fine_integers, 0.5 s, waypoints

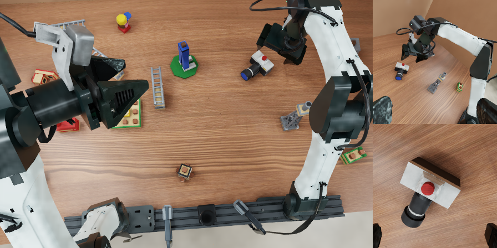R 446 -234 113, 12 14 -98, -48 -86 -18, 88. L 210 128 479, 44 -85 -28, -74 -53 42, 63. Camera -4 50 883, 31 -1 -95, -7 -100 -1
44560,-23417,11280,-28813,7495,-1192,8815,21048,12799,47917,19117,-6255,10750,6318

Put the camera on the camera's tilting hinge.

46201,-22927,11291,-27736,13828,-285,9272,21129,12863,47723,19172,-6226,10682,6342
